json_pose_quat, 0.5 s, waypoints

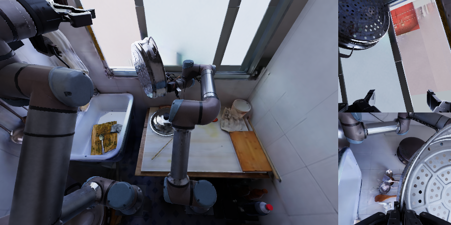R 549 62 394, -46 88 14, 5 -13 99, 6. L 416 225 852, 95 -31 -10, 32 91 24, 88. Camera -88 -40 945, 63 0 -77, -2 -100 -1
{"right": {"position": [0.549, 0.062, 0.394], "rotation": [0.177, 0.161, -0.637, -0.733], "gripper": 0.006}, "left": {"position": [0.416, 0.225, 0.852], "rotation": [0.671, 0.205, 0.712, -0.024], "gripper": 0.088}}

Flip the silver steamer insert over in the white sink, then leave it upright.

{"right": {"position": [0.526, 0.093, 0.371], "rotation": [0.112, -0.005, -0.804, -0.584], "gripper": 0.000}}
